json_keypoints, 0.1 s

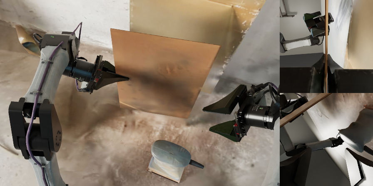R 332 -127 245, 15 82 -56, -40 -47 -79, 66. L 378 137 255, 11 -94 -34, 99 11 3, 2. Camera 3 -18 1029, 40 12 -91, 28 -96 0
{"right": {"points": [314.0, -225.2, 312.1, 349.1, -107.1, 279.2, 314.5, -147.5, 211.0]}, "left": {"points": [365.1, 249.2, 296.0, 388.9, 138.1, 255.7, 367.1, 135.8, 255.2]}}

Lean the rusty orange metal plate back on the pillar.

{"right": {"points": [333.0, -230.0, 319.1, 377.7, -114.4, 289.5, 313.9, -135.3, 236.0]}, "left": {"points": [365.0, 247.3, 278.0, 381.0, 139.7, 226.5, 360.8, 138.3, 226.9]}}
